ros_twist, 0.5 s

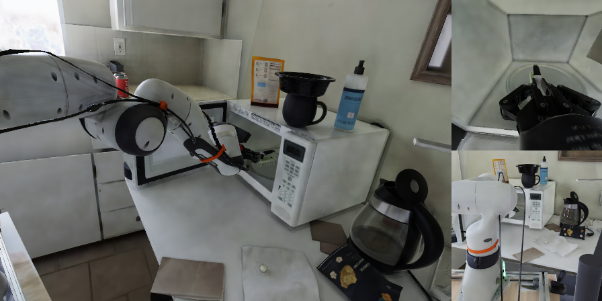R 934 58 103, 94 -21 -27, -22 -97 -1, 20. Camera 66 -495 542, 70 60 -39, 68 -73 8

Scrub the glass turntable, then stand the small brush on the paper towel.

twist: {linear: {x: 0.000, y: 0.000, z: 0.000}, angular: {x: 0.00, y: 0.00, z: 0.00}}
gripper: {position: 0.000}
